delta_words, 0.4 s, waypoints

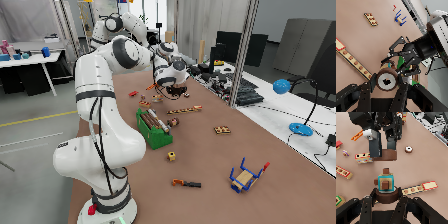R 58 546 1102, 0 80 60, 100 -1 2, 52. L 54 488 1173, 5 60 -80, -48 -68 -55, 52. Camera 716, 0 53 85, 100 0 0

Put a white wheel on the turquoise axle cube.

R left 1 close 41 L right 3 down 7 near 4 cw 1 tipright 1 close 40
